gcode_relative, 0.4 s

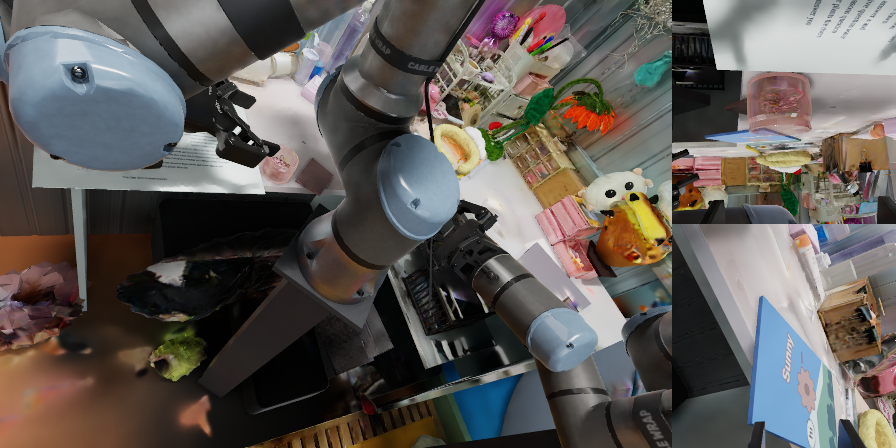R 186 198 440, 74 54 -40, 51 -5 86, 46. L 38 516 483, 78 -51 -37, 56 83 3, 88. Camera -378 395 833, 70 -9 -71, 38 -80 47

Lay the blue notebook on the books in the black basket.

T1 G91 G1 X-10.5 Y-3.3 Z-17.7 A-5.8 B-9.7 C6.6 S44.8
